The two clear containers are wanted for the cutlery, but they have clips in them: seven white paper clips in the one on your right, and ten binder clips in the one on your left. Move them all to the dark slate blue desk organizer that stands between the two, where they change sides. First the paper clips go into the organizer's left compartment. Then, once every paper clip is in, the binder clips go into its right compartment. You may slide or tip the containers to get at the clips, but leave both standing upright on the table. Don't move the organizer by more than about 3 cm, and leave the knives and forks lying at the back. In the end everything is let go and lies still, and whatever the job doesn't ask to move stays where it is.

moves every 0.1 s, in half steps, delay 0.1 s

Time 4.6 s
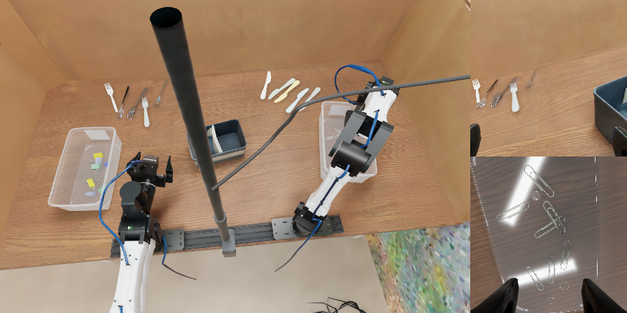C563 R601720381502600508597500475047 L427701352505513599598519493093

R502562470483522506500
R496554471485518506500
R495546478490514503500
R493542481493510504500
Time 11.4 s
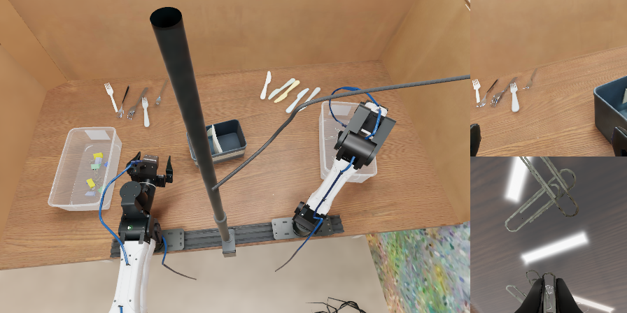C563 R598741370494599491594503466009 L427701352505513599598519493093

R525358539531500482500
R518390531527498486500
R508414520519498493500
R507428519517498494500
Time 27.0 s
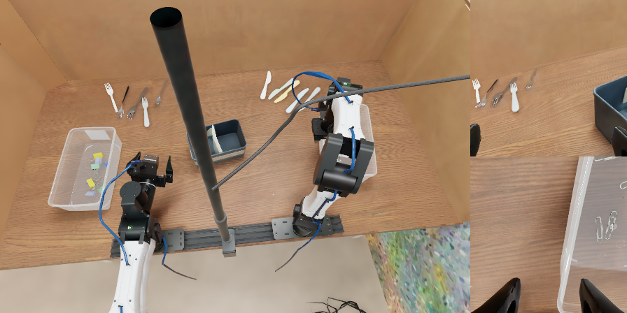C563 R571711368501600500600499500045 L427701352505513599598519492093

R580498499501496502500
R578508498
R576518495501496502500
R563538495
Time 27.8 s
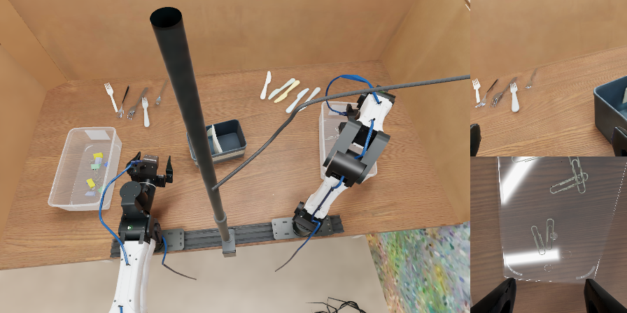C563 R595720369502600501600498497050 L427701352505513599598519492093

R493558481496496505500
R494548483496498505500
R494538485496498505500
R494534483
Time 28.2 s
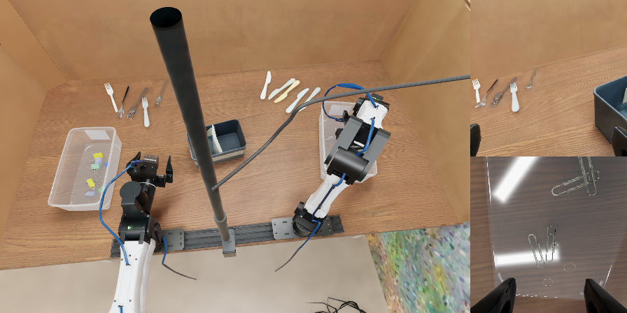C563 R595728368502600501600498498050 L427701352505513599598519493093

R494532485
R494532483
R494532483
R492530484
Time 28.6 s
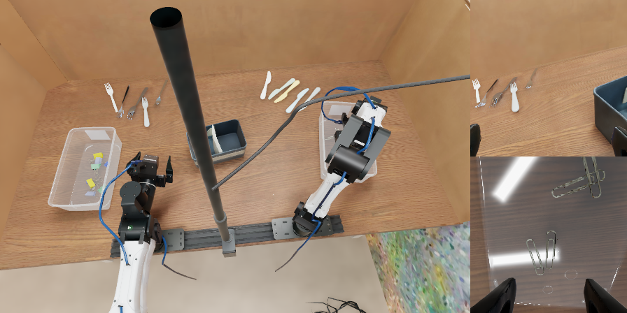C563 R595731368501600501600499498050 L427701352505513599598519492093

R492530484
R492526484
R492520484
R493514486
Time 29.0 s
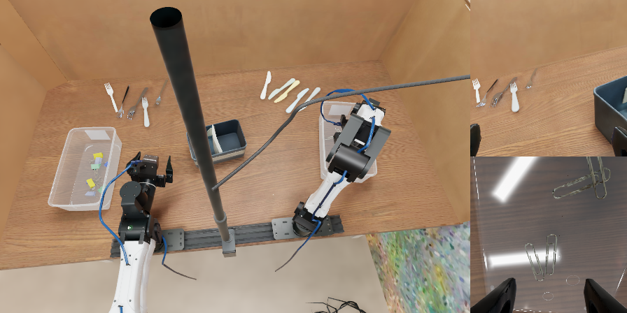C563 R595733368501600500600499498050 L427701352505513599598519492093

R493514486
R494514485
R494514485
R495510489
R497504495
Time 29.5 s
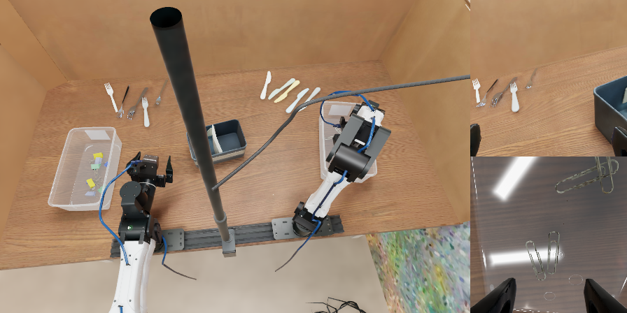C563 R594735367501600499600499498050 L427701352505513599598519492093

hold
hold
hold
hold
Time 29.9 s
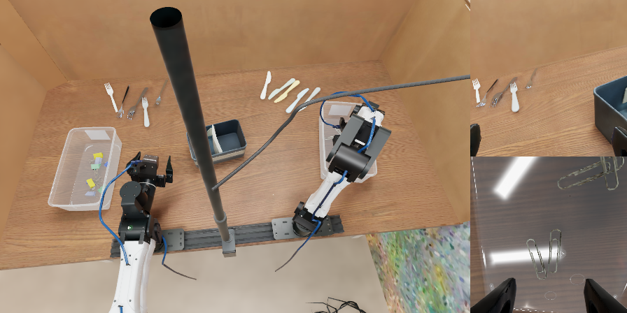C563 R594735366500600499600500499050 L427701352505513599598519492093

hold
R495528498502500499495
R490558498502500499495
R485560492496500502492
R486548491495500503493
R492530497
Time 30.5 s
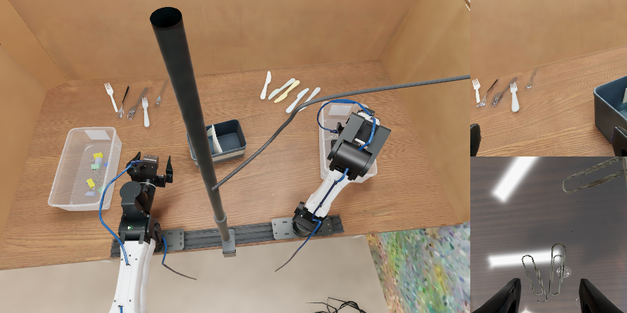C563 R594743366500600500600500499041 L427701352505513599598519492093

R494516501
R494508501
R495508498
R495508498
R493508499
R493508499
R493508499498500501495
R495508498498500501495
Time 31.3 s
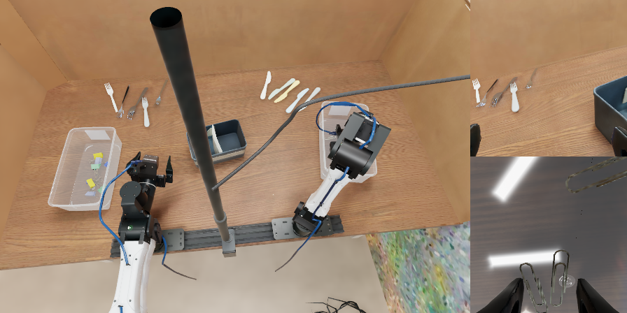C563 R593745366500600500600500499038 L427701352505513599598519492093

R496508500498500501492
R497506499497500499492
R497508499497500499492
R496508497497500499492
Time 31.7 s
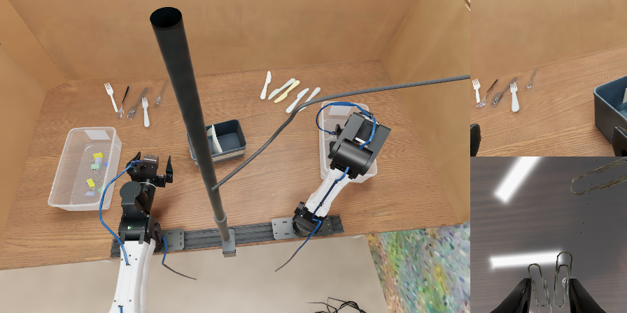C563 R593745366499600501600501499027 L427701352505513599598519492093

R496506497497500499492
R498508496496500500492
R496508497496500500492
R496508497496500500495
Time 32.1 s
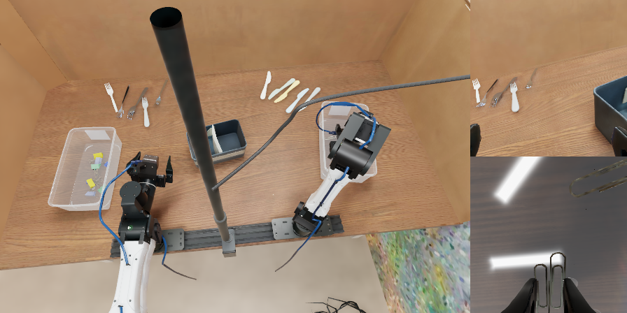C563 R593745366499600502600501499020 L427701352505513599598519492093

R498508496496500500495
R498496496496502500506
R498482496
R499438498
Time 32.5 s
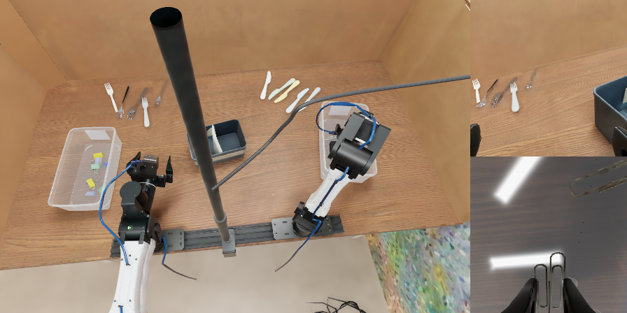C563 R593745366499600501600501499020 L427701352505513599598519492093

R502396504
R515356526516500492500
R526334541530500484500
R520358535529500487500
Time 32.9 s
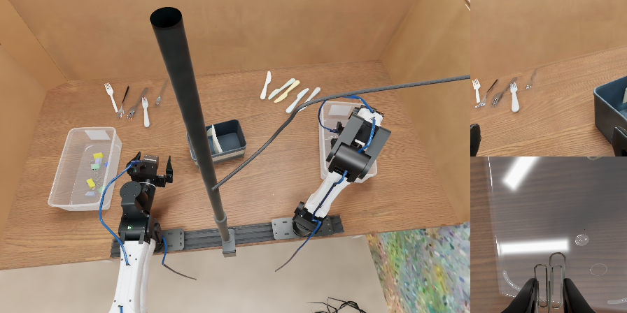C563 R590733362495600495600505499020 L427701352505513599598519492093

R515392526524500490500
R512434519517500494500
R510454515513500495500
R507460514512500496500
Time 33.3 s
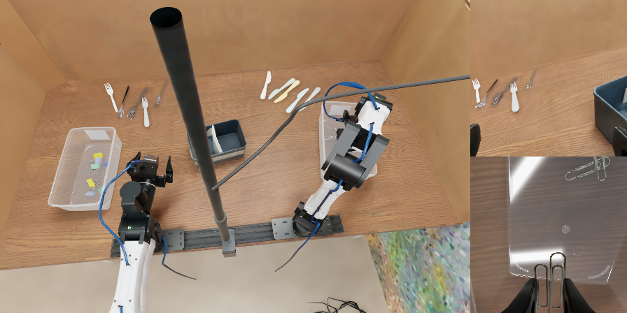C563 R592722365498600502600502499020 L427701352505513599598519492093

R509460513512500496500
R510460515512500494500
R510462515512500494500
R508468512511500495500
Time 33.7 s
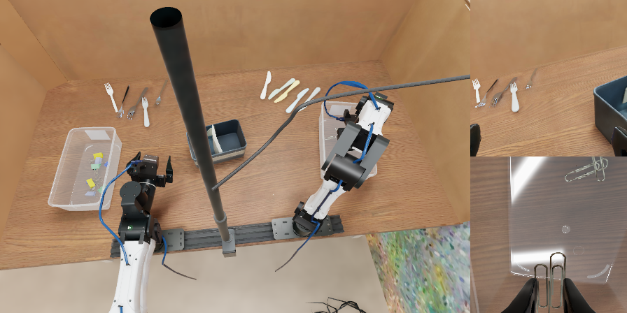C563 R592720365498600503600502499020 L427701352505513599598519492093

R504480507505500497500
R501492502
hold
hold
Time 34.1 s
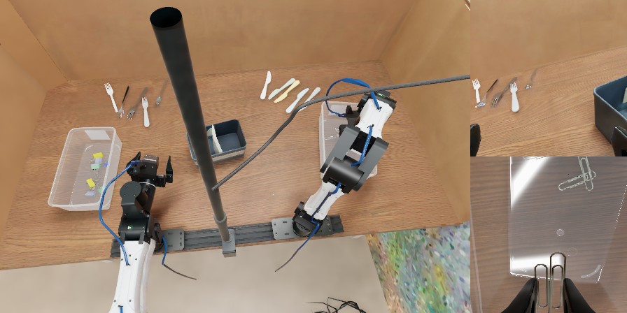C563 R593717366500600507600500499020 L427701352505513599598519492093

hold
R486476498
R472452499
R449452501504498498500
R431462506505496497500
R414484499
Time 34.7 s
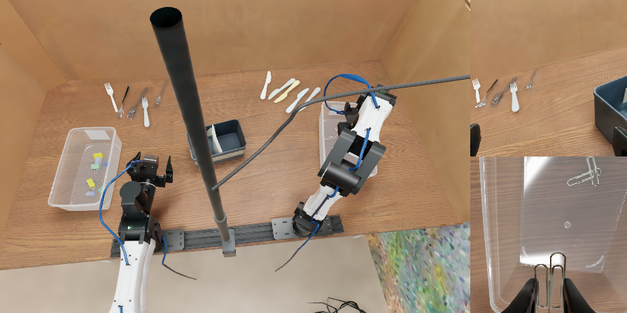C563 R588710366500600507600500500020 L427701352505513599598519492093

R409504489498500501500
R407518480493502504500
R408522478490502503500
R409520480492502502500
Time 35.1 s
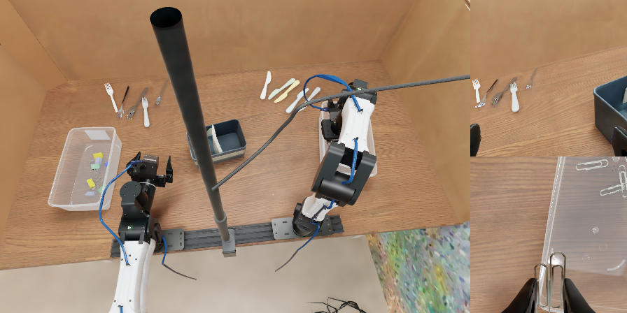C563 R574707366500599510600499505020 L427701352505513599598519492093

R411520476491502500500
R413520475491504500500
R413522475491504500500
R417522473490506498500
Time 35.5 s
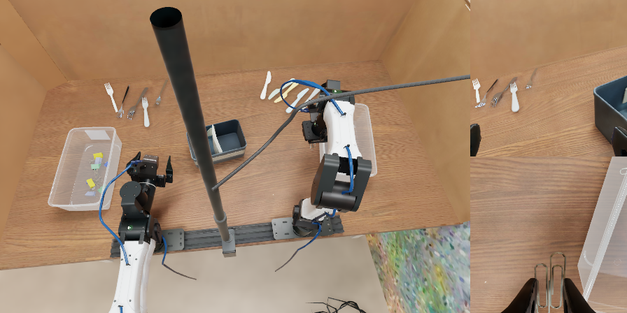C563 R558706365498599511600501510020 L427701352505513599598519492093

R419522474492506497500
R419520474491506496500
R422522475491506496500
R423522477493506495500
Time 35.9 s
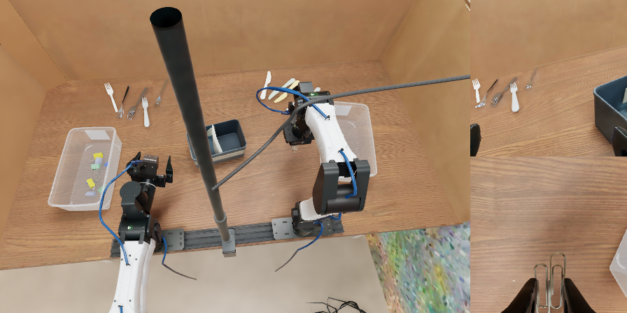C563 R542706364496599510599502514020 L427701352505513599598519492093

R426522478493508495500
R426522479492508493500
R425522485494506492500
R423520490494506492500
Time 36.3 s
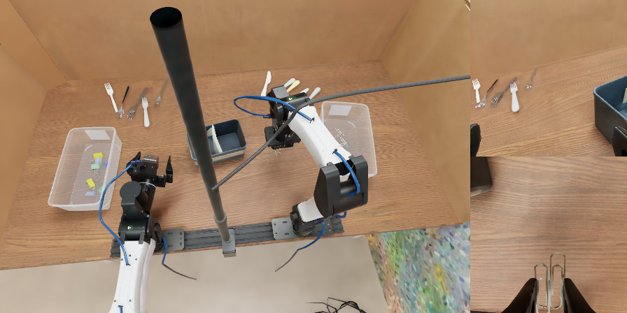C563 R528707360496600508599503516020 L427701352505513599598519492093

R422514497498506492500
R421510500499506494500
R420510501501506493500
R420512503501504493500
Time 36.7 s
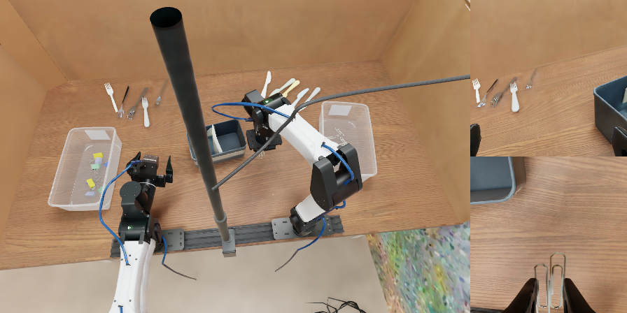C563 R516708359496600506598502518020 L427701352505513599598519492093

R420514505501504493500
R419514508501504493500
R419514508501504493500
R418516511501502493500
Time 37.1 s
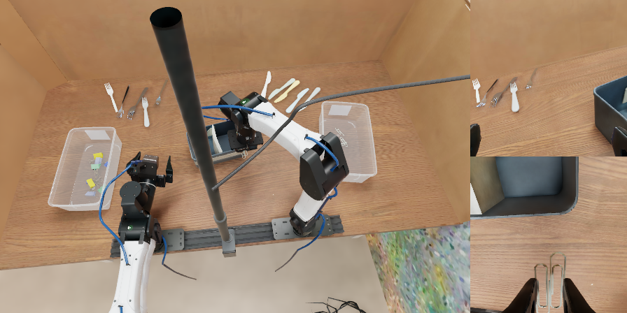C563 R499707359496600506598502521020 L427701352505513599598519492093

R420516510501502493500
R421518512500502491500
R421518518500500491500
R423520526503500492500
